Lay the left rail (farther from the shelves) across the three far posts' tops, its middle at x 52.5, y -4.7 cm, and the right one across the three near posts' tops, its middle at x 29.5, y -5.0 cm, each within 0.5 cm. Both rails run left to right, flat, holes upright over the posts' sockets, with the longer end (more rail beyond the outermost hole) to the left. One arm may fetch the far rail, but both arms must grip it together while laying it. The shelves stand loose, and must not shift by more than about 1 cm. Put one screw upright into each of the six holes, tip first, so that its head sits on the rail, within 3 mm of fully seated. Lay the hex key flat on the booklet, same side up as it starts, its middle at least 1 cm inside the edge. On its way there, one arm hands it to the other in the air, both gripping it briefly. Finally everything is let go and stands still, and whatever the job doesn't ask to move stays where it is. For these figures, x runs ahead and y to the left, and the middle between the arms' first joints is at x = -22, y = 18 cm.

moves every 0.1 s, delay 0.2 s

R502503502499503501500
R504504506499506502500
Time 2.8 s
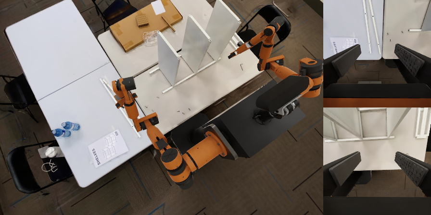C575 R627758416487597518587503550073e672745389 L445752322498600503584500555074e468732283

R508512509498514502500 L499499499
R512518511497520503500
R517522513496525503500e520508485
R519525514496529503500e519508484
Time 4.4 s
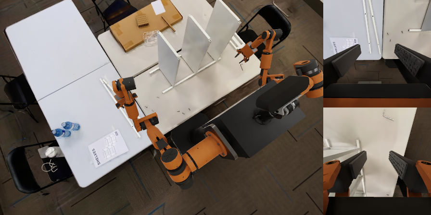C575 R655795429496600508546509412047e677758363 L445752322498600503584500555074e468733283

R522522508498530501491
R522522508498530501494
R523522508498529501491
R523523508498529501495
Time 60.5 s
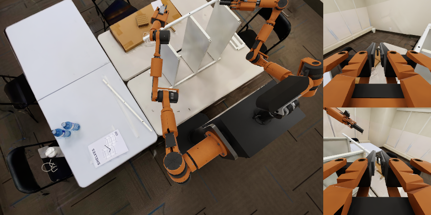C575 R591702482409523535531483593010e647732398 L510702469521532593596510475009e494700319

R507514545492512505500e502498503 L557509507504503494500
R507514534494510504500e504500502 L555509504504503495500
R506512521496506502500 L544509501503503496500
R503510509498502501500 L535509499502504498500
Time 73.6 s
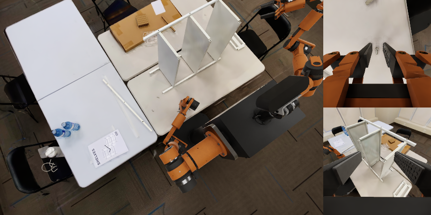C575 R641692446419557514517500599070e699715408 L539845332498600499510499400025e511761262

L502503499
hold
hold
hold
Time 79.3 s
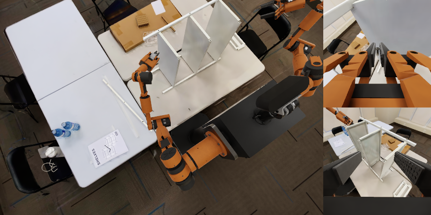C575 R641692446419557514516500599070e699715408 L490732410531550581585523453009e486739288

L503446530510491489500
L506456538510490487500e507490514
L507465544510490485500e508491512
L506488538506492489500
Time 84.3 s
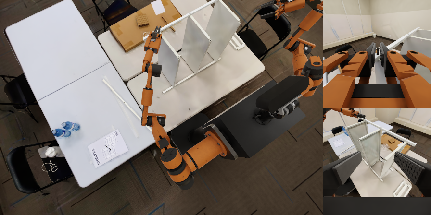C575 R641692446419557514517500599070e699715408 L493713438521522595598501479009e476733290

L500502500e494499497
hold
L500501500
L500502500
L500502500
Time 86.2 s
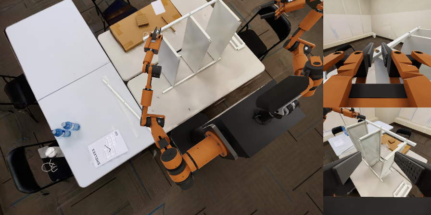C575 R641692446419557514517500599070e699715408 L493715438521522595598501479018e475733290

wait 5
L499494500
L500488500
L498481491501499499500
L496476481
L490496465499497498500
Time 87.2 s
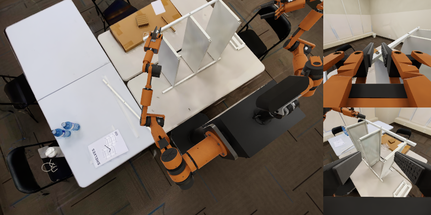C575 R641692446419557514517500599070e699715408 L493710436521521596598501479018e475734288

L485516453498494496500
L481532456496493496500
L479541461494492496500
L477545467493491496507
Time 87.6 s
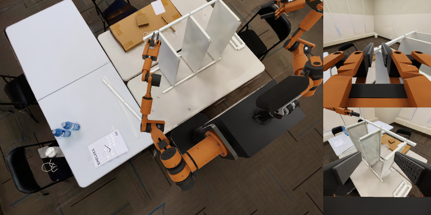C575 R641692446419557514517500599070e699715408 L488714419515523596599496486018e476742278

L475547472493491497507
L474548475493491498508
L474549477493491498505
L473549479493491498506
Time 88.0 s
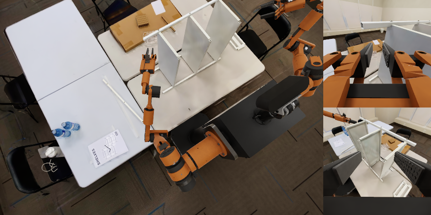C575 R641692446419557514517500599070e699715408 L478731407504531595600491499024e481751266

L472549479493491498505
L473549478494490498506
L473548477494490498505
L474547475494491498506
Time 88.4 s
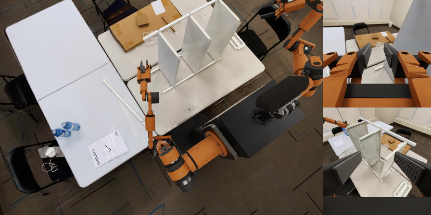C575 R641692446419557514517500599070e699715408 L464755397490541590598488516031e488757256

L474546474494491499505
L475546473493491499506
L476545472493491498505
L476545470494490498506
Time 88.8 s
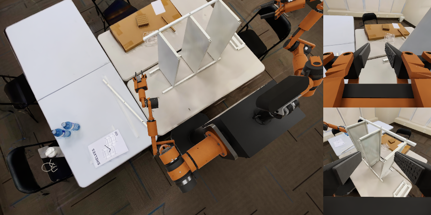C575 R641692446419557514517500599070e699715408 L454772387480549585595489529036e494761248

L477545468494490499505
L479545467493491498500
L479544467493490498500
L478543467494490498500
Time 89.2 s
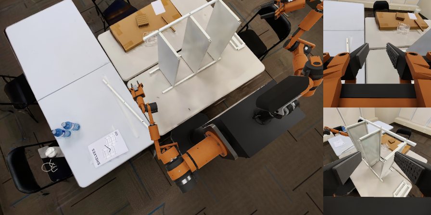C575 R641692446419557514517500599070e699715408 L444792374470558576589490544042e500763242

L479544467494490498500
L479544468493490499500
L480544468493491500500
L481543469494492500500
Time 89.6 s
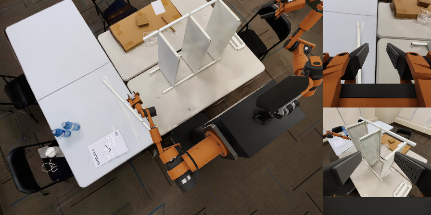C575 R641692446419557514517500599070e699715408 L433814358459567563580493559042e507764239

L483541471494492500500
L489534476495494500500
L495527482497497500500e497500495
L498518488498498499500e494500493
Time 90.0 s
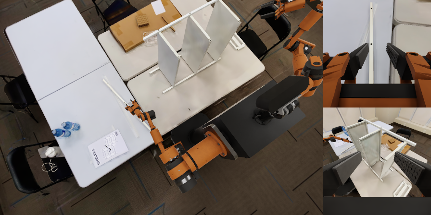C575 R641692446419557514517500599070e699715408 L426832345453572551573499568042e510764239

L500511491
L501505496
hold
hold
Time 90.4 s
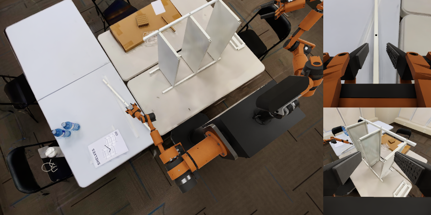C575 R641692446419557514517500599070e699715408 L426837342453573550572499570042e510764238

hold
L495504502
L490508505
L491511504499500501494
L493513503499500501494
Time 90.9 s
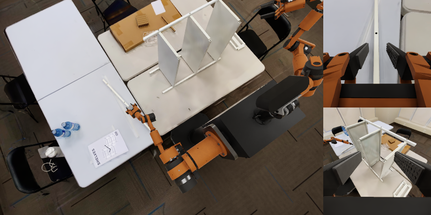C575 R641692446419557514517500599070e699715408 L425839342453573549572499570042e509764239

L497513502500500500490
L501512502500500500494
L501509501500500500493
L500505500e494500498
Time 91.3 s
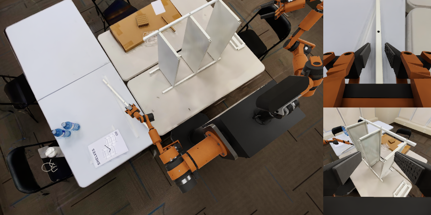C575 R641692446419557514517500599070e699715408 L423845343452573548572501570030e507763241

L500502500500500500472e494500497
L499500500500501500474
L500500500500500500486
L500500500500500500486
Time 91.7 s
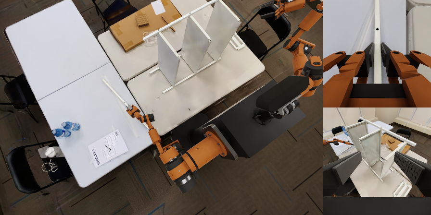C575 R641692446419557514517500599070e699715408 L422846343453573549572500570015e506763242

L500500500500500500486
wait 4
L500494500
L500488500
L497476504
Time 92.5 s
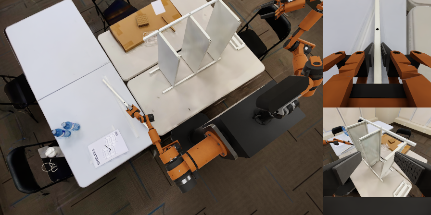C575 R641692446419557514517500599070e699715408 L422845343452573549572500570015e505763241

L494465509501501501490
L495456519502503501490
L496452526502504501490
L500450529501504501490
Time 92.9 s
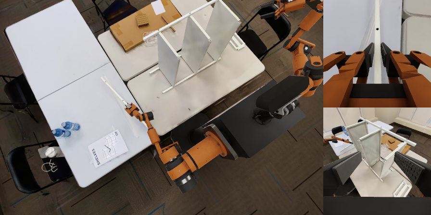C575 R641692446419557514517500599070e699715408 L421832346453573550573500569015e502763241

L504451528500505500490
L506450529500506499490
L507450527500507499490
L509450527500507500490
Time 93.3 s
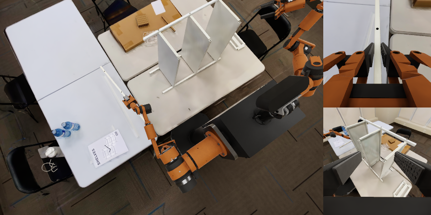C575 R641692446419557514517500599070e699715408 L422813357457573553577500564015e496761246

L509450526499507500490
L510449526499508500490
L510448526500507500490
L510448525500507500490
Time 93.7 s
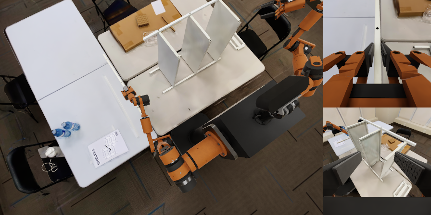C575 R641692446419557514517500599070e699715408 L427789370464574557585500553015e486756257

L511447524500508500490
L512447523500508500490
L512447522501508500490
L514448522501508500490
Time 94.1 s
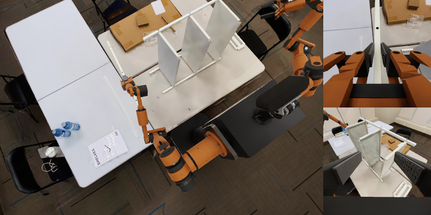C575 R641692446419557514517500599070e699715408 L431770379471575560590500544015e479749268

L515448522501508500490
L518447521502508500490
L519448520502509500490
L522450519502510500490
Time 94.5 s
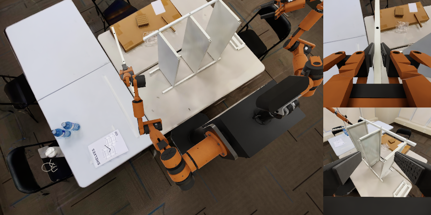C575 R641692446419557514517500599070e699715408 L438745388479574564595499532015e471737281

L525451519502510500490
L530454518501511501490
L534455517501512501490
L538460517501514500490
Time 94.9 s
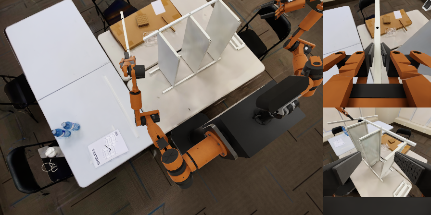C575 R641692446419557514517500599070e699715408 L449725397489573568599499516015e469724292

L542464516501515500490
L547469514500515501490
L550474513500516501490
L553481512500517500490
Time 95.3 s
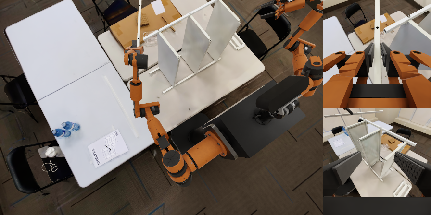C575 R641692446419557514517500599070e699715408 L465711403502572569600500497015e469714301

L554485511499517500490e504480513
L556490510499517500490e503481511
L556493509499516500490
L556497508499516500490
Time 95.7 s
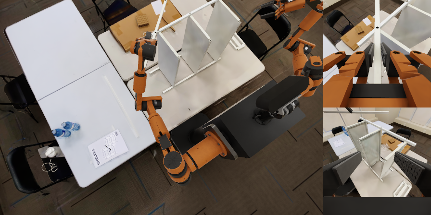C575 R641692446419557514517500599070e699715408 L491704408522573565595500469015e473704308

L557499508500516500490
L557502507499516499490e509487509
L557503507499516499490e507485509
L555504506500514500490
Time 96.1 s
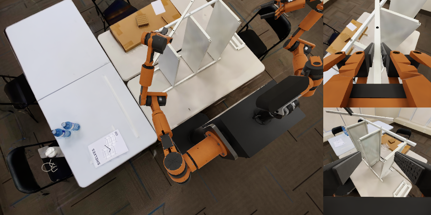C575 R641692446419557514517500599070e699715408 L516704412537574556584499446015e479699314

L556506506500514500490
L557508506500514499490
L557509505501513499490e513488508
L554512503501512499490e509488506
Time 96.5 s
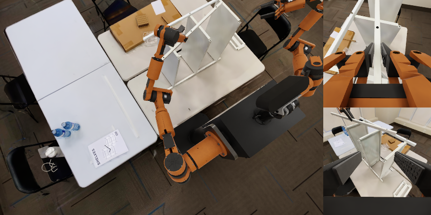C575 R641692446419557514517500599070e699715408 L537706414547574548572499431015e485695318

L550514503500511500490
L540514502500508500490
L532513501501507500490
L519511501501504500490e498495501
